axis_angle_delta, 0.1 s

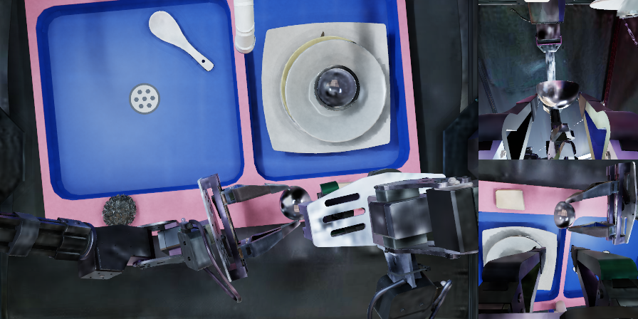R -52 -121 291, -4 20 -98, -17 96 21, 26. L -74 -74 178, 27 -96 8, 96 27 4, 43. Camera -2 0 859, -1 -1 -100, 0 -100 1

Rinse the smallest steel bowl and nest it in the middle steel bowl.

right position: 0.0 0.0 0.0; gripper: 2.7
left position: 3.3 1.5 1.8; rotation: -0.92 -0.25 0.29 7.4; gripper: 3.7
